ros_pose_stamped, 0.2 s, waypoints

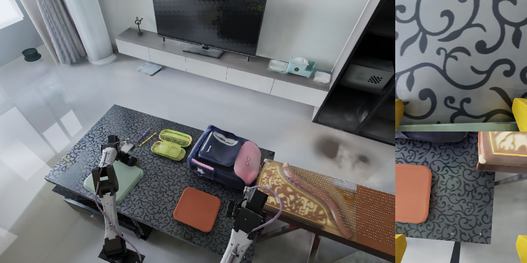R 275 -265 319, 47 3 -88, 3 -100 -2, 94. L 505 494 13, 41 -9 -91, -19 -98 1, 94. Camera -113 -198 1214, 62 22 -75, 33 -94 0
right_pose: {position: {x: 0.2748, y: -0.2651, z: 0.3186}, orientation: {x: -0.970, y: -0.014, z: -0.242, w: 0.011}}
right_gripper: {position: 0.0940}
left_pose: {position: {x: 0.5052, y: 0.4941, z: 0.0134}, orientation: {x: 0.972, y: -0.092, z: 0.214, w: 0.025}}
left_gripper: {position: 0.0939}

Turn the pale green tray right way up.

left_pose: {position: {x: 0.4798, y: 0.5224, z: 0.0107}, orientation: {x: 0.979, y: -0.050, z: 0.198, w: 0.016}}
left_gripper: {position: 0.0940}
